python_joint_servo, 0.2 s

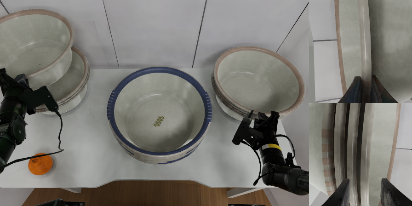R joints -12 84 -7 0 -51 -89, 316 -363 177, 91 -21 -36, 35 -8 93, 25. L joints 16 67 -36 -1 -15 92, 362 423 326, 91 34 -23, -22 -7 -97, 8. Camera -5 -2 804, 51 2 -86, 2 -100 -1
right.servo_j([-0.206, 1.466, -0.120, 0.003, -0.898, -1.548])
right.gripper.move(0.025)
left.servo_j([0.283, 1.162, -0.623, -0.023, -0.254, 1.599])
left.gripper.move(0.008)

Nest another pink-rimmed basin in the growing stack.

right.servo_j([-0.211, 1.474, -0.128, -0.002, -0.897, -1.546])
right.gripper.move(0.018)
left.servo_j([0.203, 1.096, -0.642, -0.019, -0.164, 1.600])
left.gripper.move(0.000)
